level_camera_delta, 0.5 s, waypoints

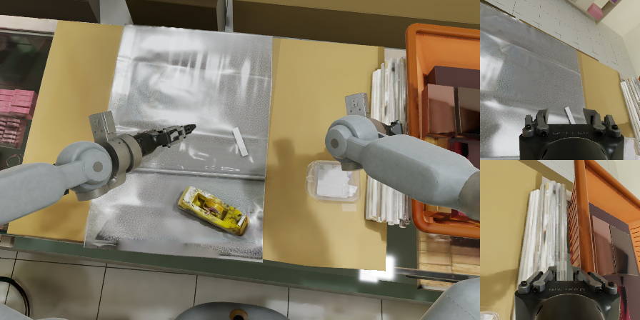R 380 1047 450, 58 72 39, 80 -60 -9, 22. L -132 1000 432, 52 65 56, 82 -56 -11, 60. Camera 1155, 0 94 33, 100 0 0

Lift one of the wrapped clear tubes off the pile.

R517520494500499499499 L500500500500500500501
